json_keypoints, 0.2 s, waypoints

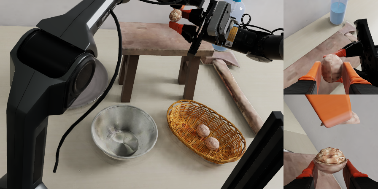R 425 -28 269, 49 87 0, 77 -43 47, 34. L 406 -9 333, 57 -51 -64, -65 -76 3, 28. Camera -263 201 704, 68 -18 -71, -11 -98 14
{"right": {"points": [366.8, -132.9, 269.4, 404.2, -16.4, 256.0, 446.1, -39.6, 281.6]}, "left": {"points": [337.2, 52.4, 410.5, 390.3, -27.2, 334.1, 421.3, 9.5, 332.6]}}

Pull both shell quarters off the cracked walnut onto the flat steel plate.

{"right": {"points": [367.9, -132.3, 264.7, 409.0, -17.9, 251.6, 445.4, -38.1, 273.5]}, "left": {"points": [352.7, 102.6, 411.2, 411.7, 26.3, 337.0, 437.5, 58.0, 336.1]}}
